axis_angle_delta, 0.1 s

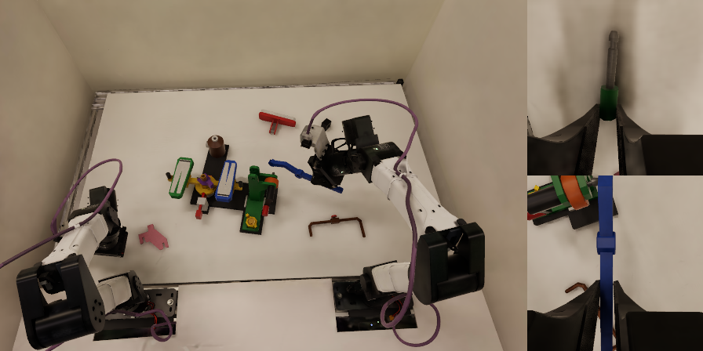R 280 -170 156, 31 64 -71, 88 -47 -4, 12. L 144 383 17, -1 41 -91, 100 -1 -1, 16. Camera -169 -24 945, 51 -1 -86, -4 -100 -1

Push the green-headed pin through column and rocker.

right position: 0.4 3.3 2.6; rotation: 0.31 -0.22 0.92 4.8; gripper: 0.0
left position: 0.3 0.1 -0.1; rotation: 0.25 -0.92 0.29 1.0; gripper: 0.3
